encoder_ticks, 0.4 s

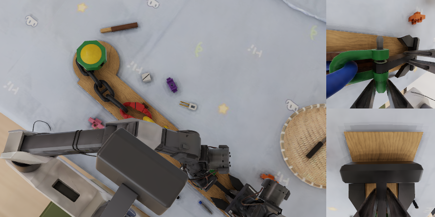R joints 4 99 -32 -1 23 99, 239 -242 43, 4 44 -90, -100 8 0, 14. L joints -61 148 -130 49 -8 -52, 211 -150 61, -23 -41 -88, -6 -90 43, 20. Camera 167 -38 1190, 15 11 -98, 58 -82 0
2092,3173,1688,2032,2315,3179,14,1360,3727,567,2602,1961,1457,20

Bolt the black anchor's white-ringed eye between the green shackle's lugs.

2090,3175,1689,2031,2319,3177,29,1360,3728,566,2604,1961,1457,0
